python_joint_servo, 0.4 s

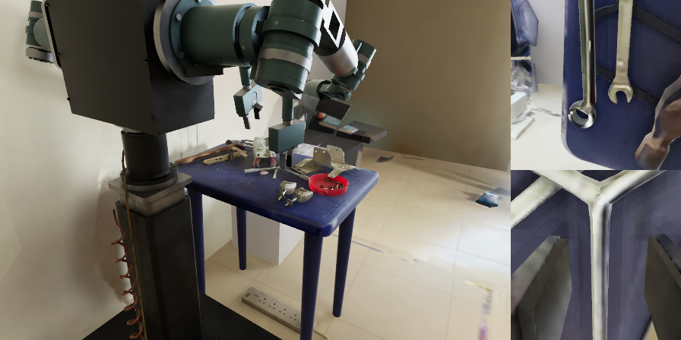R joints -24 95 16 -41 61 83 -37, 533 -80 32, 1 0 -100, 99 -14 1, 28. L joints 19 99 -33 -39 -38 85 43, 679 182 126, 27 4 -96, -96 -10 -28, 79. Camera -451 -650 488, 75 54 -39, 58 -81 0
right.servo_j([-0.411, 1.662, 0.282, -0.720, 1.062, 1.454, -0.646])
right.gripper.move(0.028)
left.servo_j([0.333, 1.732, -0.574, -0.687, -0.672, 1.487, 0.756])
left.gripper.move(0.079)

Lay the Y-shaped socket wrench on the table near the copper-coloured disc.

right.servo_j([-0.424, 1.672, 0.278, -0.697, 1.054, 1.437, -0.655])
left.gripper.move(0.080)
